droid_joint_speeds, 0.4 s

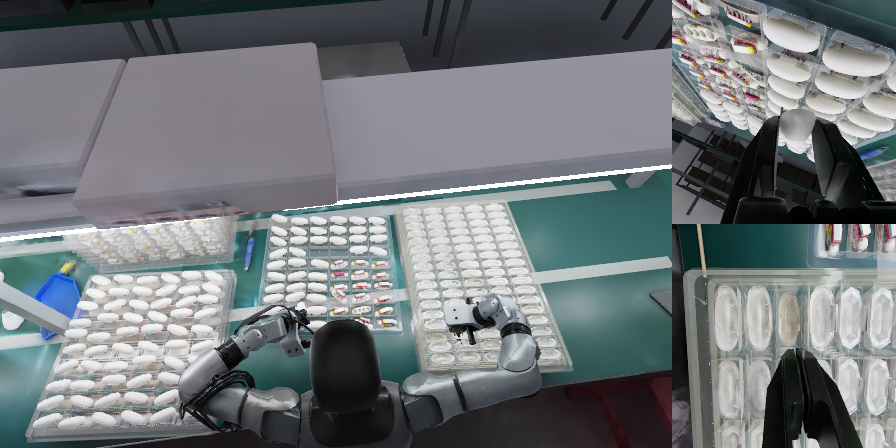R joints -60 -104 80 15 42 -31 68, 194 -296 131, 2 42 -91, 100 -6 0, 0. L joints -62 85 -56 -32 39 -18 -47, 274 114 131, 49 -29 -82, -2 94 -34, 22. Camera -89 20 1079, 57 -3 -82, -9 -100 -3

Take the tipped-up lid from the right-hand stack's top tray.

[0.00, 0.00, 0.00, 0.00, 0.00, 0.00, 0.00, 1.00, 0.00, 0.00, 0.01, 0.00, -0.01, 0.00, -0.01, 0.81]
